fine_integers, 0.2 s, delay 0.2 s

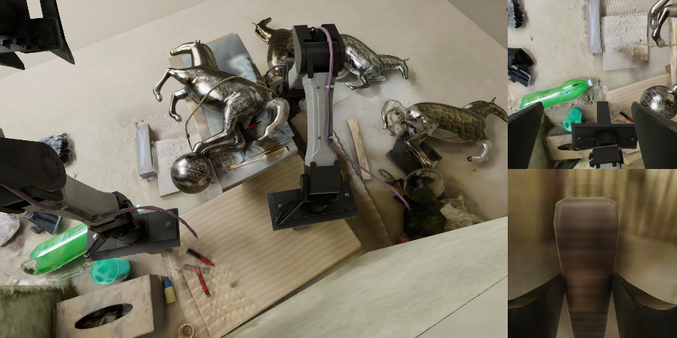R 395 -254 23, 29 15 -94, 39 -92 -3, 45. L 278 276 551, 47 2 -88, 0 -100 -2, 87. Camera -165 -44 946, 37 -6 -93, -16 -99 0
39473,-25415,2347,-29534,-5918,-4883,4511,27754,27602,55085,-30319,8,-7567,8700

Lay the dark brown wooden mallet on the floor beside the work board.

40019,-25420,1705,-29825,-5726,-4919,0,27759,27603,55094,-30317,9,-7574,8700
